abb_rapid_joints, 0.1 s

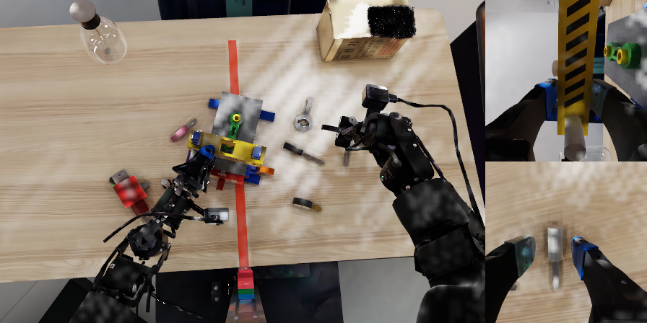R joints 39 31 -49 44 62 -18 -49, 360 -260 27, 24 -6 -97, -26 -97 0, 31. L joints 1 -22 31 69 71 33 -13, 315 46 132, 81 -58 0, 0 0 -100, 28. Camera 154 1 750, 22 -2 -98, -5 -100 1
T_ROB_R: MoveAbsJ [39.3,30.8,-49.4,44.3,61.9,-18.1,-49.1], vmax, fine, tool0;
T_ROB_R: g_MoveTo 31.2;
T_ROB_L: MoveAbsJ [1.4,-21.5,30.9,69.1,70.7,33.2,-12.9], vmax, fine, tool0;
T_ROB_L: g_MoveTo 28.1;

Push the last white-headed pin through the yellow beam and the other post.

T_ROB_R: MoveAbsJ [40.1,29.0,-49.8,40.5,61.5,-16.4,-48.0], vmax, fine, tool0;
T_ROB_R: g_MoveTo 30.0;
T_ROB_L: g_MoveTo 0.0;
